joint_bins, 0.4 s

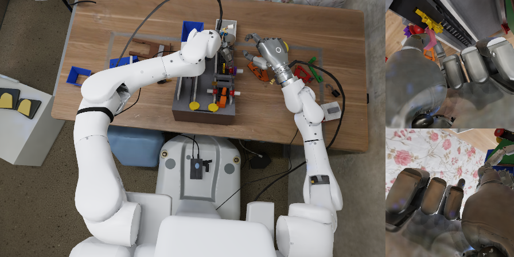R joints -52 -34 -9 -97 -44 21 -1, 613 -121 214, 51 55 -66, -81 5 -58, 30, tips -62 -141 236, -58 -180 237, -29 -143 139, -8 -144 134, 11 -149 126. L joints -16 27 83 -96 3 48 -38, 570 -65 154, -34 -11 -94, 94 3 -34, 10, tips -59 157 217, -59 176 219, -33 153 124, -12 156 120, 8 161 112. Camera 107 43 1037, 20 2 -98, 8 -100 0

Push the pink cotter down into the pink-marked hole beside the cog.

128 128 128 128 128 128 128 86 128 128 128 128 128 128 128 128 128 128 128 128 128 128 128 131 129 128 126 128 130 131 0 128 128 128 128 128 128 128 128 128 128 128 128 128 128 128
